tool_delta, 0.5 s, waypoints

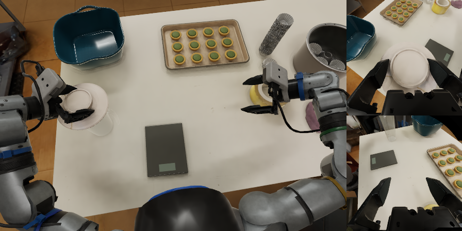R 204 486 261, -79 59 15, 20 2 98, 80. L -239 457 232, 56 66 50, 67 -1 -74, 82. Camera 652, 0 92 38, 100 0 0

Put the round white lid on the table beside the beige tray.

R500500500500500500500 L503501498500501500501
